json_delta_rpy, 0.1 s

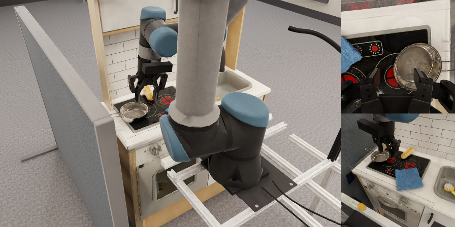R 375 76 138, 1 13 -99, 13 98 13, 53. Camera -386 464 692, 68 -44 -59, -54 -84 0

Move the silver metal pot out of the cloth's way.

{"arm": {"position": {"x": -0.1, "y": 0.0, "z": -13.0}}}
